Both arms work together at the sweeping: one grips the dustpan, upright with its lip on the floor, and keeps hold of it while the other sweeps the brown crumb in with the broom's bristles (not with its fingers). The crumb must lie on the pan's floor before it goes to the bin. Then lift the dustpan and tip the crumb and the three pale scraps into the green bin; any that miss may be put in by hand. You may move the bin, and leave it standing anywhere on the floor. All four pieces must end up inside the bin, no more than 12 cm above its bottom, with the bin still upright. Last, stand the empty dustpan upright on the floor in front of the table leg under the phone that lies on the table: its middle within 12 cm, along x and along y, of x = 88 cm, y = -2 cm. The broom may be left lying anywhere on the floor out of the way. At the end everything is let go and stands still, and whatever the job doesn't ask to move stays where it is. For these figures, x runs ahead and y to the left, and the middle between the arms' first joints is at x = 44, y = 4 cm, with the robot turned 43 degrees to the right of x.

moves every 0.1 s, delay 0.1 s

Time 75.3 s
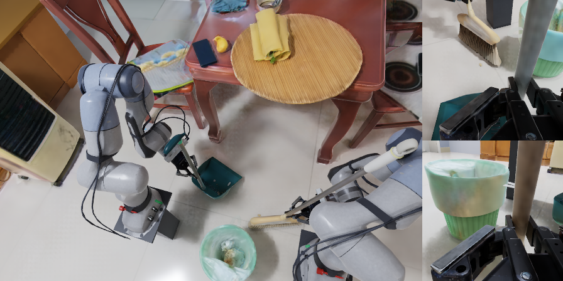C559 R544817326403515484483495598019e631690330 L444798372565551444435499424019e400646400

R504505546500506497490
R508505551499510497490
R511504554498515498490
R513503557498518498490
R514503559498519499490
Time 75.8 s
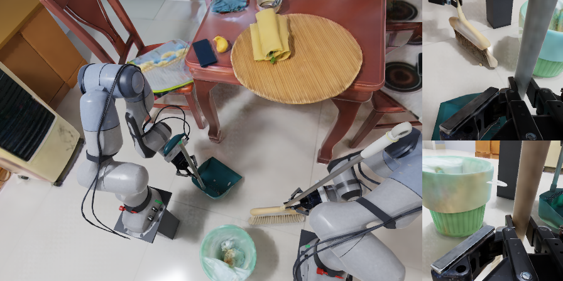C559 R545817338402517487486494599019e630690331 L444798372565551444435499424019e400646400

R515502560498520499490
R515501561498520499490
R514500561499521500490
R513499561499520500490
R512498560499520500490
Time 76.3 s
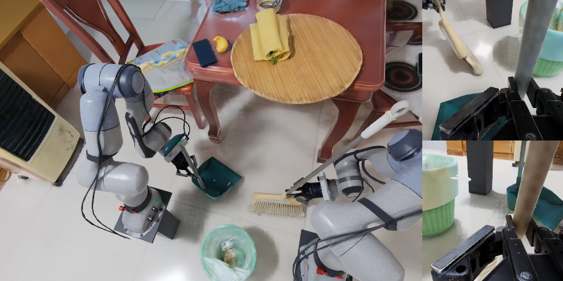C559 R549819355402517504503495600019e632691329 L443798373565551444435499424019e400646400

R510498553499517500490
R509497545499515499490
R507489532499511499490
R506481523499509499490
R507467517499512499490
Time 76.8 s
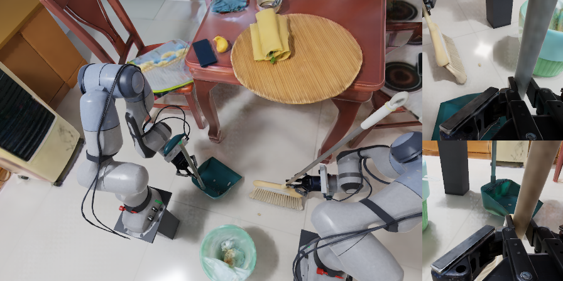C559 R551819366403517515515494599019e634693326 L443798373565551444435499424019e400646400

R509453513499515499490
R514454511499523499490
R519456509499529499490
R521460506499533500490
R520464504499534501490
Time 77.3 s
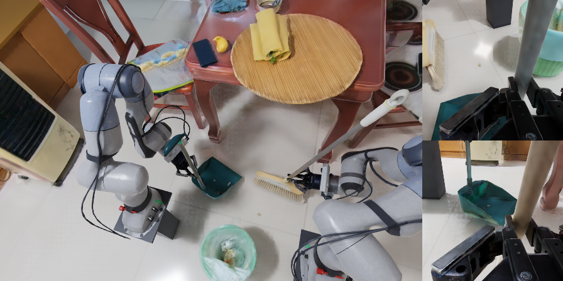C559 R554814372408519535535494594019e638689320 L443798373565551444435499424019e400646400

R516467503500529502490e520479457
R513470503500523502490e514482465
R507473503500515501490
R503476504499509501490
R500478504499505501490
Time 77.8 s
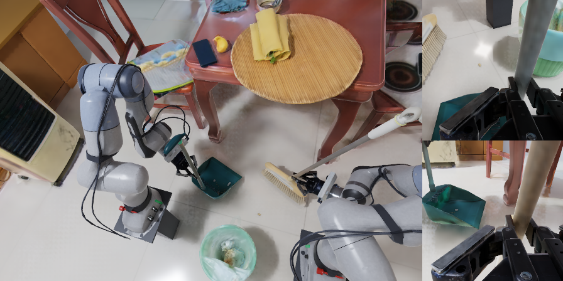C559 R559810372422518560560494580019e644688308 L443798373565551444435499424019e400646400

R500478504499504501490
R500479504499503501490
R501479503499504501490
R501480501
R502483497
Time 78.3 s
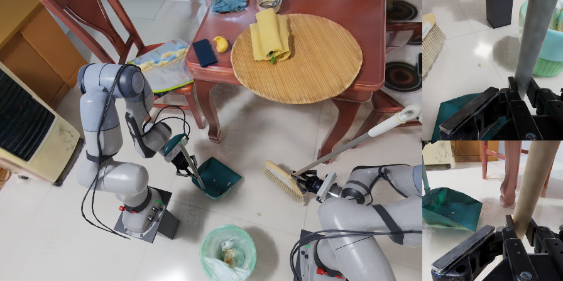C559 R559808375424517562563496578019e644687308 L443798373565551444435499424019e400646400

R502488495
R502493496
R500498499
hold
R498503502
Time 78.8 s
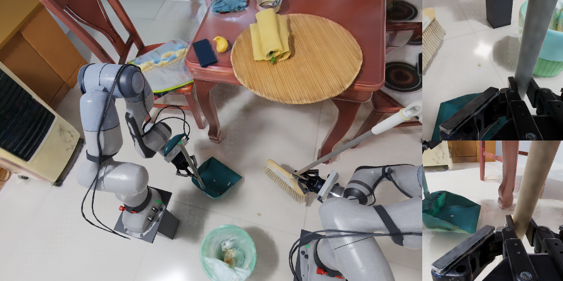C559 R560804373424518563563496577019e645683306 L443798372565551444435499424019e400646400

R498503502
R498504502
R498504502
R498504502
R498504502
R499504502
R500504502
R501504502
R501503502
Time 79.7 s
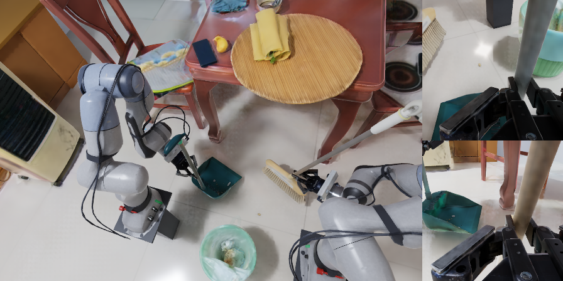C559 R559804373424518562563496578019e644683306 L444798372565551444435499424019e400646400

R501503502
R501502501
hold
hold
hold
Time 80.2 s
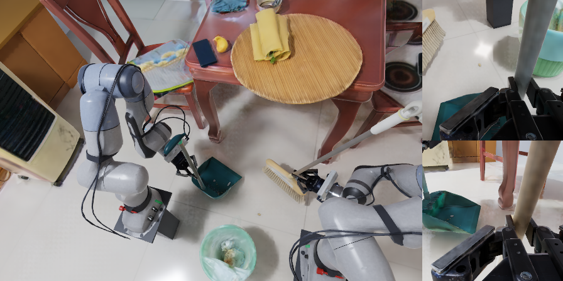C559 R559805374424518563563496577019e644684307 L444798372565551444435499424019e400646400

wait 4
R498499491500495499490
R495499483501491499490
R490498464501481498490
R485497449501473498490
R484494439500467498490
R485492435499465498490
